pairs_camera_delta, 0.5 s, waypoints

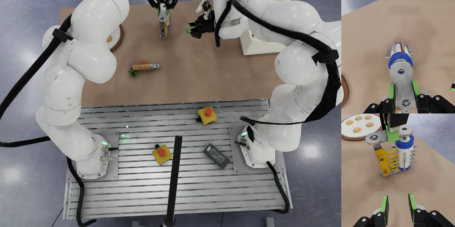R 94 -420 1155, -71 -13 69, 42 -87 27, 40. L -35 -486 1122, 1 30 95, 99 11 -4, 35. Camera 1083, -1 -29 -96

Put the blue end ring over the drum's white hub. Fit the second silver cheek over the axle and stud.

R: position x=+0 y=+0 z=+0 grip=-1 | L: position x=+0 y=+2 z=+7 rotation rx=+0.0 ry=+0.0 rz=+0.1 grip=-35
